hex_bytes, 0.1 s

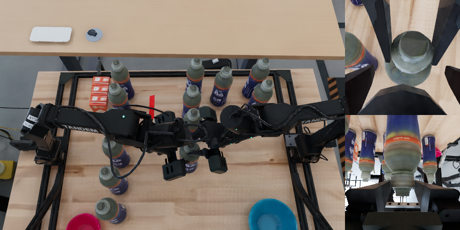R 43 756 252, -82 56 -10, 12 1 -99, 39. L 21 768 249, 58 81 10, 17 0 -99, 76. Camera 1018, -1 91 42, 100 1 0

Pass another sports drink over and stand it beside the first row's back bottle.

800800800800800800FFF8007FB84D80080080007A
